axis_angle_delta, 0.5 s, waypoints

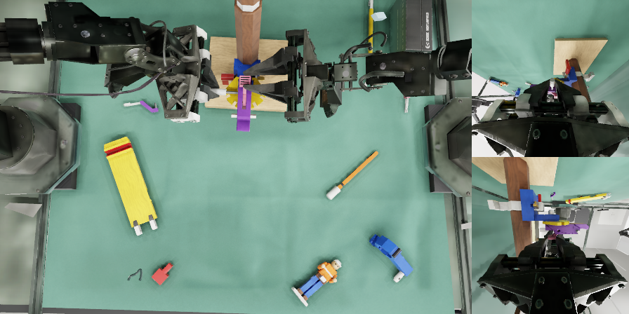R 93 2 164, 3 97 -26, -100 2 -3, 19. L 81 75 147, 0 -40 -92, 100 -6 3, 10. Camera -154 8 795, 17 3 -98, 1 -100 -3

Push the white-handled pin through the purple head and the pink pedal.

right position: 0.0 0.0 0.0; rotation: -0.67 0.10 -0.74 0.1; gripper: 0.6
left position: -0.1 -0.5 0.0; rotation: 0.11 0.14 -0.98 0.3; gripper: 0.0
